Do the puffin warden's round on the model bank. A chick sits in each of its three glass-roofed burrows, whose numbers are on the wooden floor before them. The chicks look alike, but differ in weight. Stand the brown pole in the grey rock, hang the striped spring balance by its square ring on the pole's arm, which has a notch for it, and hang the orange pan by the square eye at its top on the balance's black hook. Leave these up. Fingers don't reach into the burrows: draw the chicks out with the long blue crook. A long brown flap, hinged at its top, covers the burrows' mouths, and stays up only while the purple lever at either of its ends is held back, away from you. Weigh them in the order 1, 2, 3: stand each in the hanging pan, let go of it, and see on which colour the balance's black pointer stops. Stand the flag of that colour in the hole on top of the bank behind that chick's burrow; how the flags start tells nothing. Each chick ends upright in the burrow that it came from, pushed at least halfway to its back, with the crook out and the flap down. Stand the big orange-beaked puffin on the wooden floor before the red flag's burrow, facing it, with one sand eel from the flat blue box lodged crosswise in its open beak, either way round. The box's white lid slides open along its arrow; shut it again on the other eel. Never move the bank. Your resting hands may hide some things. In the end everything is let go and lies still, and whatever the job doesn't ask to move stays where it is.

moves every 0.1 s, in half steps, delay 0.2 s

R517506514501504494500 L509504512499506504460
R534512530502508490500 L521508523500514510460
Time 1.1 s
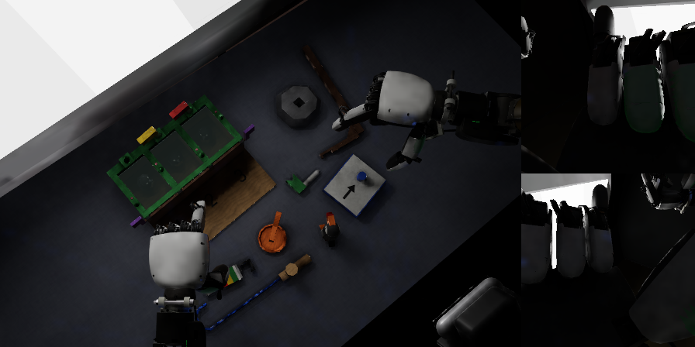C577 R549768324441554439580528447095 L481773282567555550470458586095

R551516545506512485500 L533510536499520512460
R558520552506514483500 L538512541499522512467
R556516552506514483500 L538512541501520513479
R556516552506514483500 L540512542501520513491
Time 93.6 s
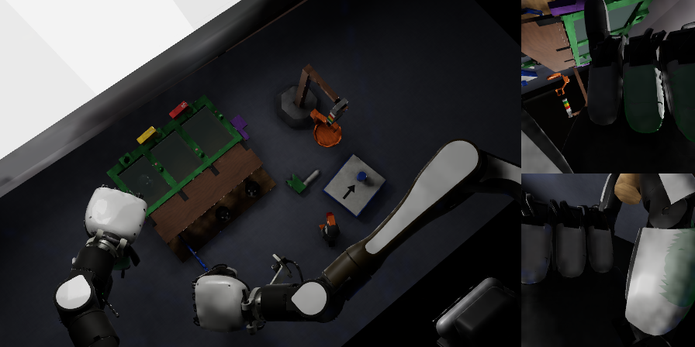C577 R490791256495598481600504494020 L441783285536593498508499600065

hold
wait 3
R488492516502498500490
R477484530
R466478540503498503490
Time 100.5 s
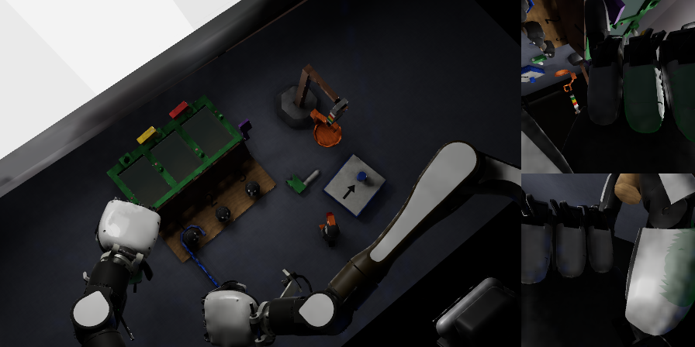C577 R495791249501597475600498496020 L448780278533594498507500600065

L510496482
L512496484
L514496485
L512496484
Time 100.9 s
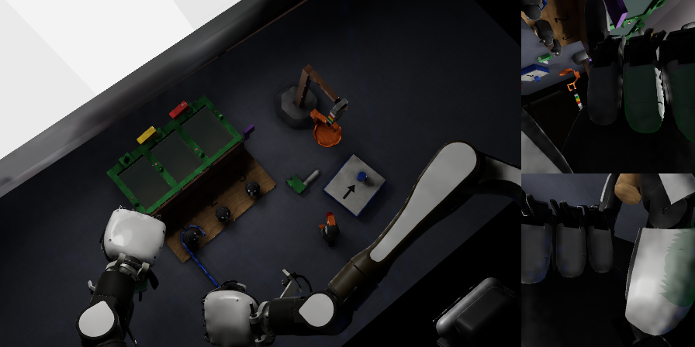C577 R495791249501597475600498496020 L450780275533594498507500600065

L512496484
L509496488
L506496491
L501496494
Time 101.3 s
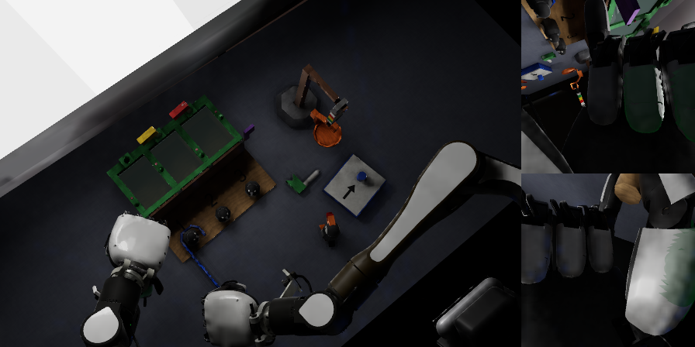C577 R495791249501597475600498496020 L452780273533594498507500600065

L501494496
L502494498
L502494498
L500496498
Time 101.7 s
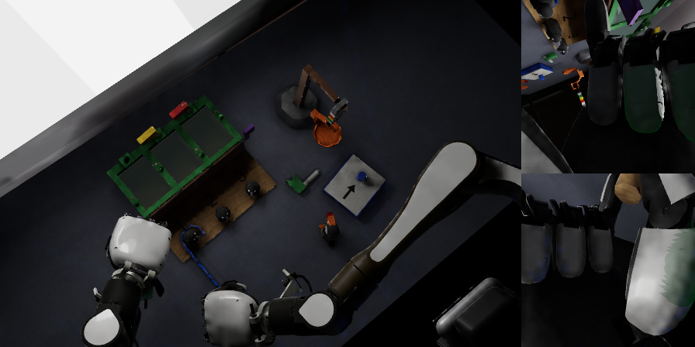C577 R495791249501597475600498496020 L452780272533594498506500600065

hold
hold
hold
hold
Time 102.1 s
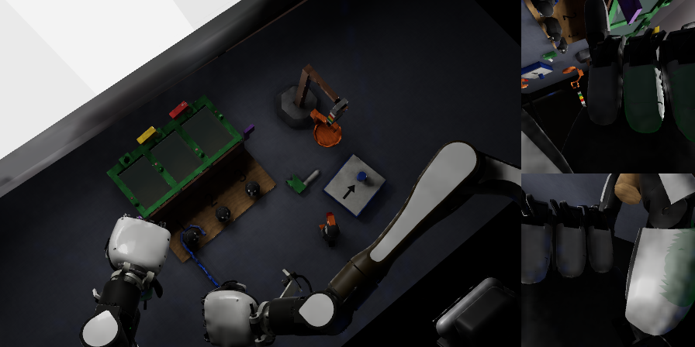C577 R495791249501597475600498496020 L452779272533594498507500600065

R500482500
R502464498500500498490
R500450498
R499444496
R500446498
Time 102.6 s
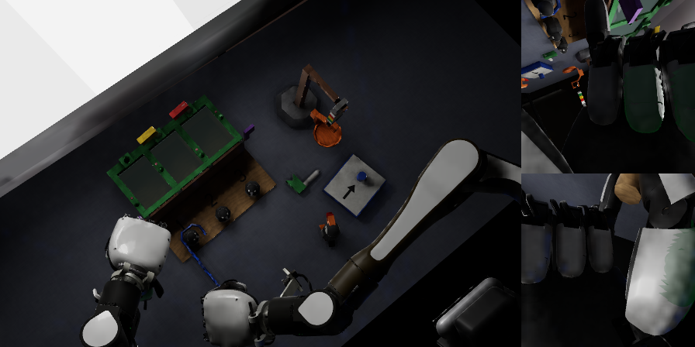C577 R495786249502597476600497496020 L452779272533594498507500600065

R502448500
R525458516498506500490 L505500505502506502479
R548468532496512499490 L508502510505514505479
R542486530498510500490 L508502510503510505486
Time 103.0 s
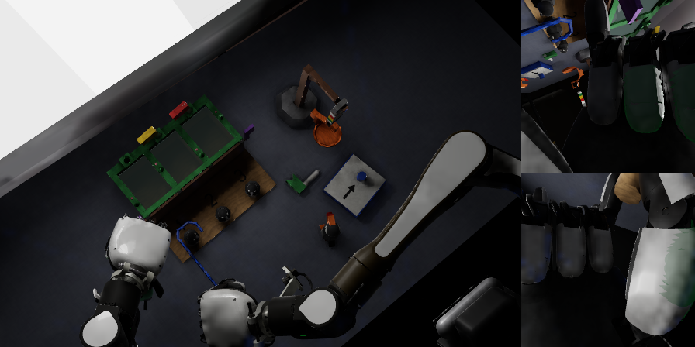C577 R496777250501597475600498495020 L452779272533594498508500600063

R547494537500512498490 L508504508503512505495
R557496538498514498490 L508504512506518510500
R568494542498514500490 L513506513506520508500
R547496535500510500490 L510506509503512505500
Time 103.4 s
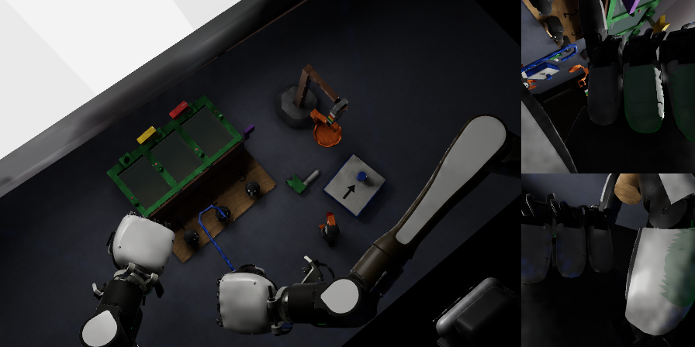C577 R505774255500596472599496487020 L452779274527596499518496598049

R549498536500512498490 L510506509503514505500
R559496536498514498490 L510506510506520510500
R571494541498516500490 L511508513508522510500
R549496536500512500490 L510508509505514505500
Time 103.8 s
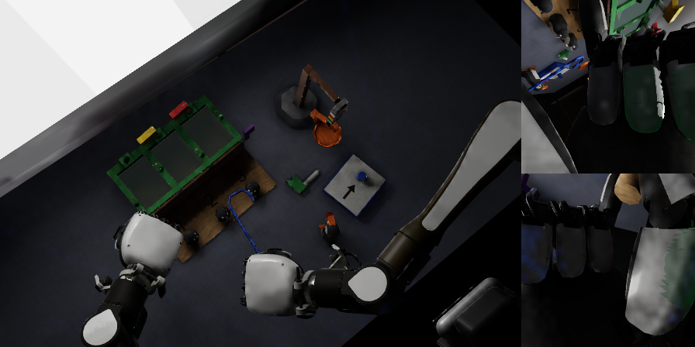C577 R515773261499596471598495479020 L453779276521598500529494596049

R549496536502512498490 L511508507505514505500
R559494536500516500490 L510508509506518510500
R572492537498516500490 L514510511508522510500
R552496532500512498490 L512508509505514505500
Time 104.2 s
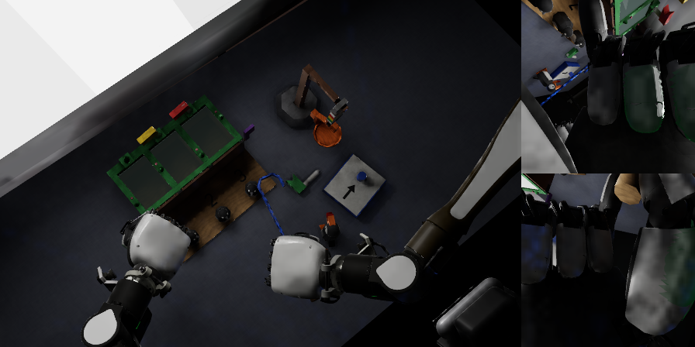C577 R525772267496595470595495470020 L455780277515599503540491591049

R552498534500514498490 L513510507505514505500
R560500534500516500490 L510508509508518510500
R574500537500518500490 L514510509508520510500
R554502531500514498490 L511510505505514505500
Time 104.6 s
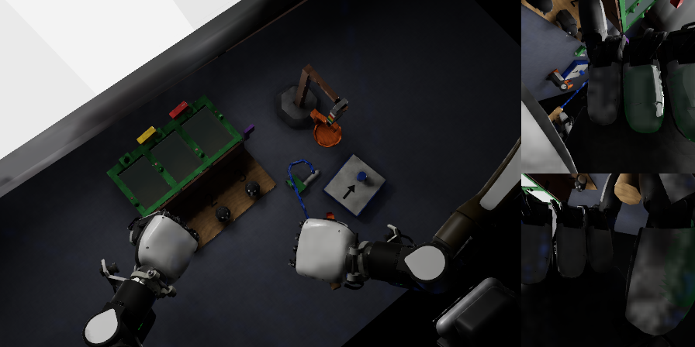C577 R535771273493595470592495462020 L456780279509599507551489585049

R552506532502514498490 L511510505505514505500
R558508534502516500490 L511510507508518510500
R574512537502518498490 L514512509510520510500
R554510531502514498490 L513510505505514505500
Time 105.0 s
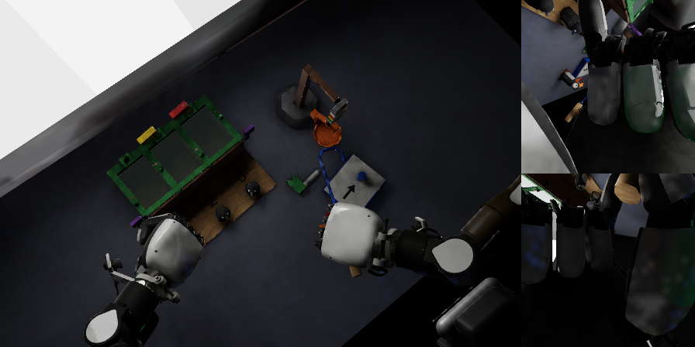C577 R545772278490595471588495453020 L457781280503599512561488578049

R552514532502514498490 L513512505505514505500
R558518534504516501490 L513510507510518510500
R571524539505516497490 L515514506510520510500
R553516530505510495490 L514512503505514505500
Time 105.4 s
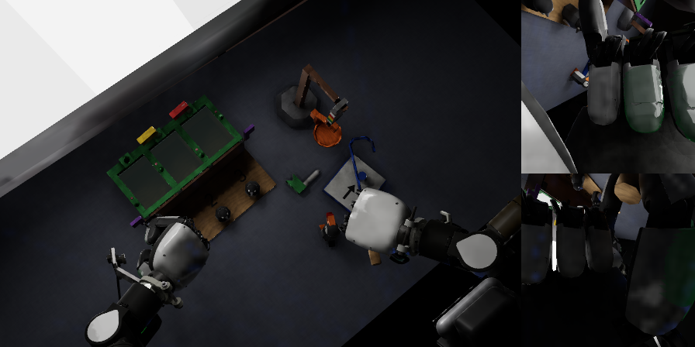C577 R555774284486595472583496444020 L459782282498598519570488570049

R550514532505510497490 L514512503505514505500
R554516535504512501490 L513510507510518510500
R570522543507514495490 L515514506510520510500
R556516535508510494490 L514514503505512505500
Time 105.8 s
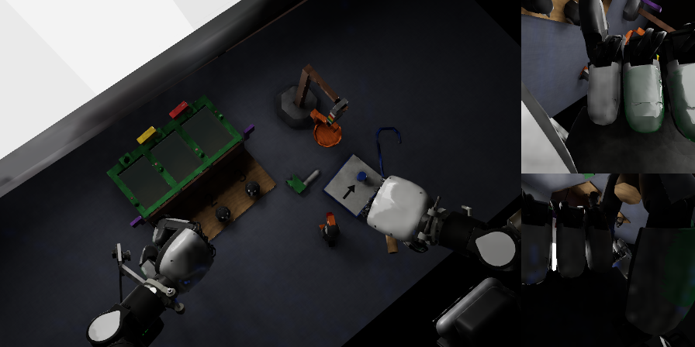C577 R564778289483595474578496437020 L461783283494597525578489561049

R551512536507510495490 L514514503507514506500
R550510534504510499490 L516512504510518509500
R555512539507510495490 L516514502508518508500
R541508534507508495490 L514512501507512506500
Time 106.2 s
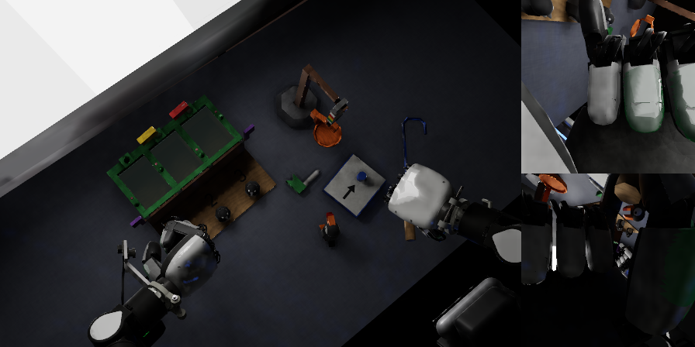C577 R574781295482596477572497431020 L463784284492594532585490552049

R533504526505506497490 L514512503508516508500
R528504523502506498490 L516514502510518510500
R528504521505504497490 L516514502510518509500
R521502517505502497490 L512514501505512505500
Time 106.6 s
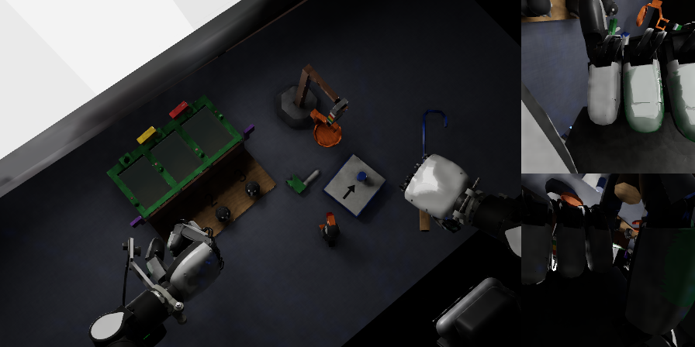C577 R580782300482596479569497427020 L465785284489591540590492542049

R510500509 L512514501506514508500
R503500505 L516512504512518511500
L516514502510516509500
L516516500507514506500
